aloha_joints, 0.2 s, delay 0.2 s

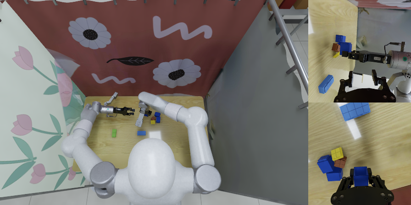R joints 84 -4 -109 -55 3 -15 69, 452 70 87, -1 3 -100, 28 96 3, 31. L joints -59 43 88 -47 -96 68 -69, 447 164 152, -2 -97 -22, 12 -22 97, 45. Camera 13 -3 1288, 41 1 -91, 0 -100 -1
[-1.036, 0.757, 1.537, -0.815, -1.671, 1.180, -1.210, 0.64, 1.473, -0.063, -1.908, -0.953, 0.053, -0.258, 1.200, 0.44]

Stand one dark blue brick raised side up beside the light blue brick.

[-1.075, 0.751, 1.634, -0.821, -1.755, 1.146, -1.193, 0.64, 1.538, 0.022, -1.908, -1.056, -0.105, -0.687, 1.028, 0.25]
